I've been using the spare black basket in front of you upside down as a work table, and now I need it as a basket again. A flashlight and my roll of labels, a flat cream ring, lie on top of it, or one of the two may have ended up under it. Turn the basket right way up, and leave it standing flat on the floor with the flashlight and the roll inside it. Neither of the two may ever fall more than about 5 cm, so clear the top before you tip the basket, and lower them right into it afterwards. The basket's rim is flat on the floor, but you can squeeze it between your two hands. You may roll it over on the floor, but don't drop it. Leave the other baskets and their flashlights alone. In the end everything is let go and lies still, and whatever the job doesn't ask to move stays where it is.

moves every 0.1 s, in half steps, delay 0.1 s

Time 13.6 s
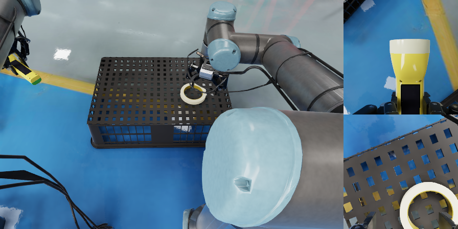C554 R535654389500600500406500533087 L372632389500600499557501582035

hold
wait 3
R504512500498500500465
R504524500498500500465
R506534502498500500465
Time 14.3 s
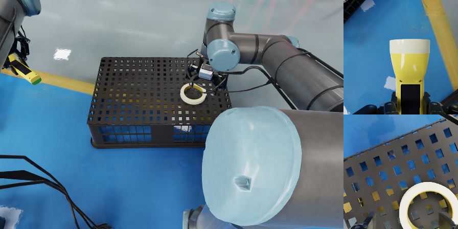C554 R535654389500600500406500533087 L372632389500600499557501582035

R508544502
R508546502500500500477
R506542502500500500491
R506536502
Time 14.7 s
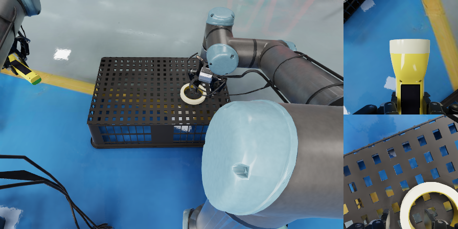C554 R535659389500600500406500533053 L372632389500600499557501582035

R506530502
R504522500500500500460
R504514500500500500460
R502508500500500500460
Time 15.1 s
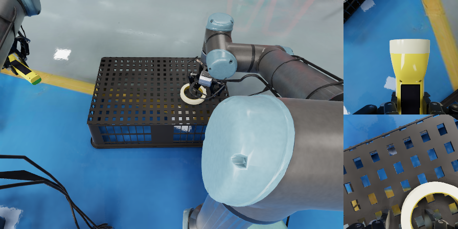C554 R536662389500600500406500533053 L372632389500600499557501582035

R502506500
R502504498498500500460
R502502498498500500473
R502502498498500500485
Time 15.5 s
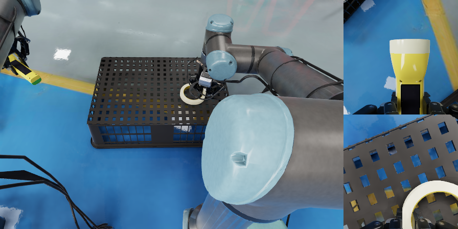C554 R536663389500600500406500533016 L372632389500600499557501582035

R502502498500500500485
R500502498500500500485
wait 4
R506476498
R510450497
R530416492
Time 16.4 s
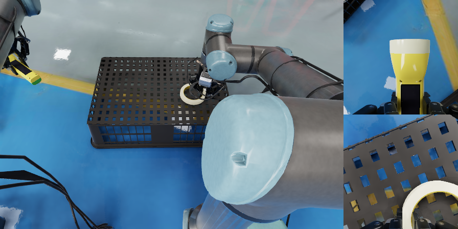C554 R536663389500600499406500533016 L372632389500600500557501582035

R553388489
R577378482
R595374477
R610376472
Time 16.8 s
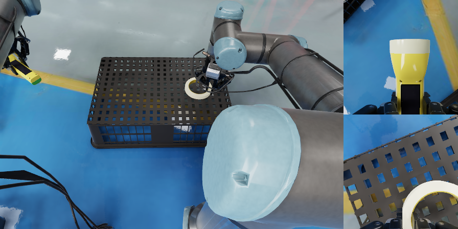C554 R543650388500600499406500533016 L372632389500600500557501582035

R618378470
R612386470
R606396472
R577424478
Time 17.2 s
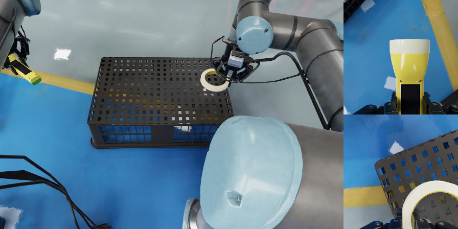C554 R555637385500600499406500533016 L372632389500600500557501582035

R551448485
R528470492
R514484495
R508490498
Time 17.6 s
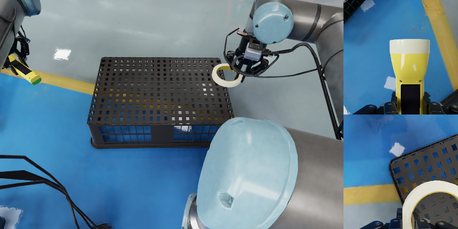C554 R562630383500600499406500533016 L372632389500600500557501582035

R504494498
R502496500
R502496500
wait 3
R516508503500504500490
R555536511500514500490
R615580516500528500490
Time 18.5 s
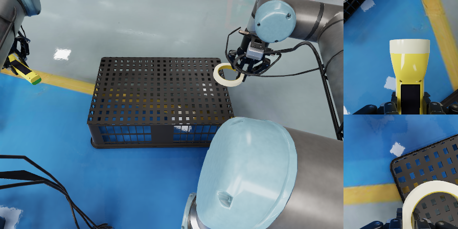C554 R563629383500600500406500534016 L372632389500600500557501582035

R686632514500544500490
R664618509500540500490
R709652491500552500490
R744680461500562500490
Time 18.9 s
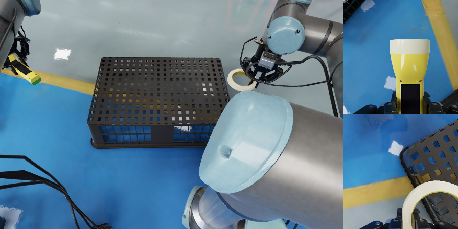C554 R580641385500600500412500547016 L372632389500600500557501582035

R702652459500552500490
R728676426500560500490
R666630435500544500490
R683650404500552500490
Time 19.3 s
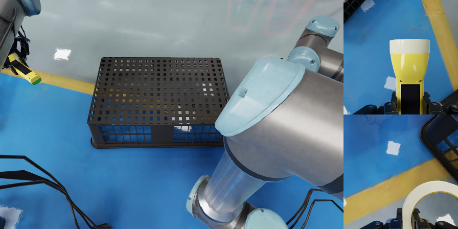C554 R610662380500600500427500568016 L372632389500600500557501582035

R687662374500558500490
R648632392500548502490
R641634375500550502490
R617618378500546502490
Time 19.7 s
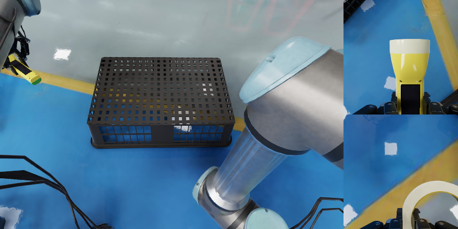C554 R628677369500600500441500580016 L372632389500600500557501582035

R592598395500538502490
R562570423500528500490
R535544452500516500490
R515524475500508500490
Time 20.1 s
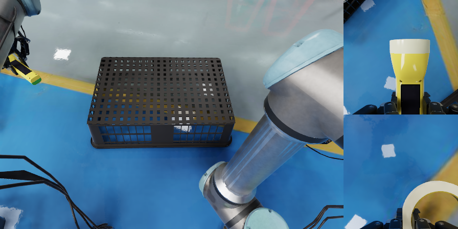C554 R641689356500600500454500589016 L372632389500600500557501582035

R507514488
R500508494
R498506496
R498504498
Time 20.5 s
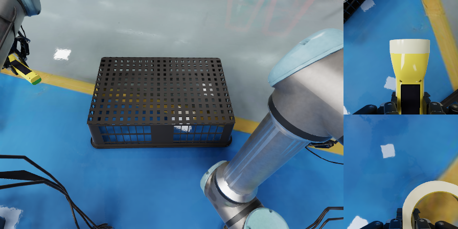C554 R642691354500600500457500590016 L372632389500600500557501582035

R498504498
R498504498
R498504498
R498504498
R498504500
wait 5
R498510500
R498522500498502500490
R498534500
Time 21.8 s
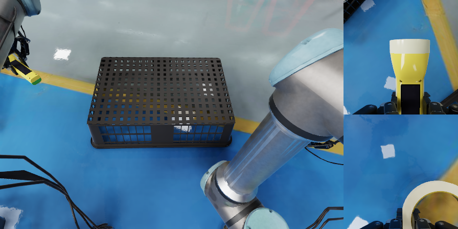C554 R642692354500600500457500590016 L372632389500600500557501582035

R498534500
R498532500
R498528500
R498520500500500500538
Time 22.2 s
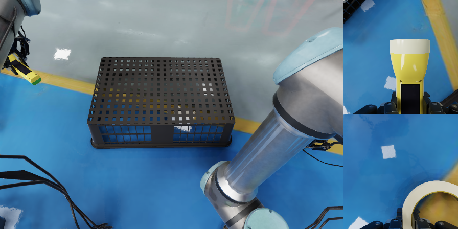C554 R642695354500600500457500590016 L372632389500600500557501582035

R500512500500500500538
R500506500500500500538
R500504500500500500538
R500502500500500500531
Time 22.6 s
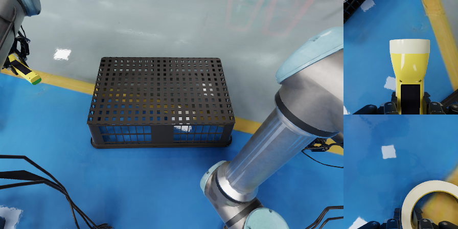C554 R642697354500600499457500590030 L372632389500600500557501582035

R500502500500500500516
hold
hold
hold
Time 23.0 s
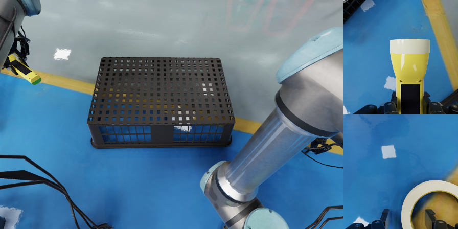C554 R642698354500600499457501590054 L372632389500600500557501582035

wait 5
R500470500
R498440500
R488396501500500500535
R478364505500500500535
R451350509500500500535
R427346514500500500535
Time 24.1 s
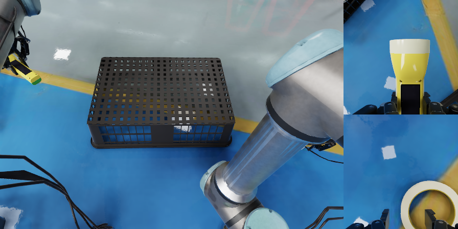C554 R640685354500600499457501590064 L372632389500600500557501582035

R403352519500500500524
R387358520500500500509
R409394517
R403398517
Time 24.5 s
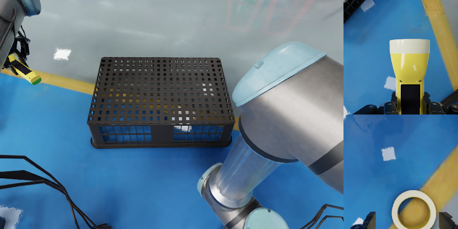C554 R628668356499600499457501590088 L372632389500600500557501582035

R397398519
R385388520
R375380521
R369374523
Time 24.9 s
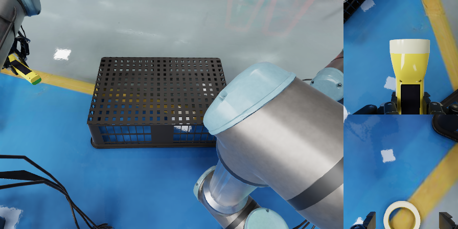C554 R618658358499600499457501590088 L372632389500600500557501582035

R399404517
R399402519
R405408517
R403406517
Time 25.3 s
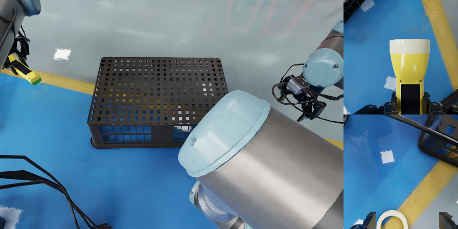C554 R603644361499600499457501590088 L372632389500600500557501582035

R423426514
R447448509
R470468504
R486482503
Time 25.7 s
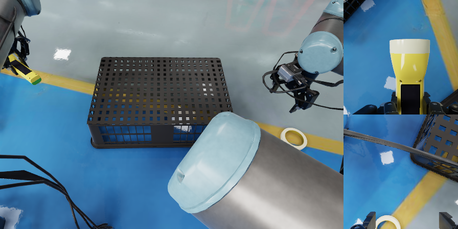C554 R594636362499600499457501590088 L372632389500600500557501582035

R494490502
R498494502
R498496502
R500496500
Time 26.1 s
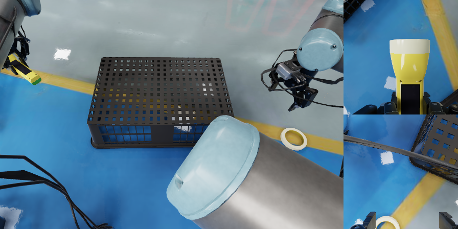C554 R593635362499600499457501590088 L372632389500600500557501582035

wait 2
R496498504502498498500
R487500511502494496500
R471504522503486490500
R450510535505478484500
R425514548505468478500
R399516561507460472500
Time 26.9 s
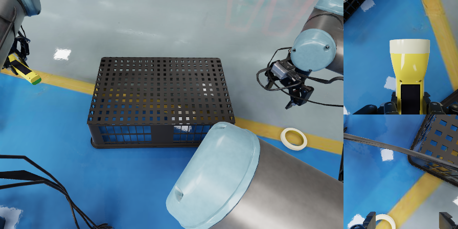C554 R589635366504600501452501587088 L372632389500600500557501582035

R372516569512452469500
R344514574516444465500
R316510572522438461500
R288506565528434461500
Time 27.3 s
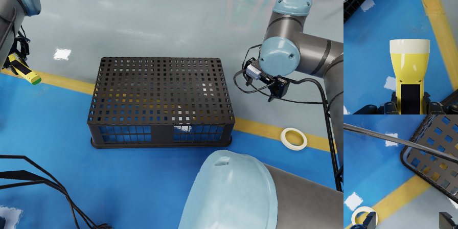C554 R573637374517598508435505576088 L372632389500600500557501582035

R263502553532432462500
R242496536538430464500
R297494519529448474500
R286490501533448476500
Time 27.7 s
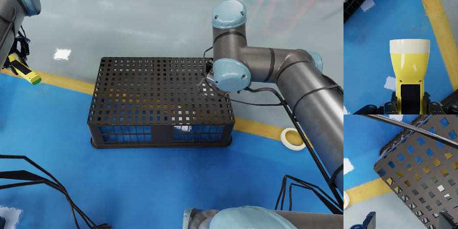C554 R545637381527592527417508555088 L372632389500600500557501582035

R275484480537446480500
R252478459543442482500
R300482459535454488500
R295478439536454492500
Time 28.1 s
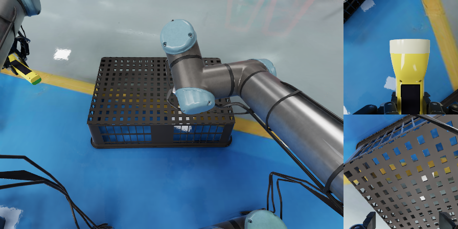C554 R518635379526584547407508537088 L372632389500600500557501582035

R296476419538454494500
R289472397540452498500
R290470379540450500500
R305468369538454504500
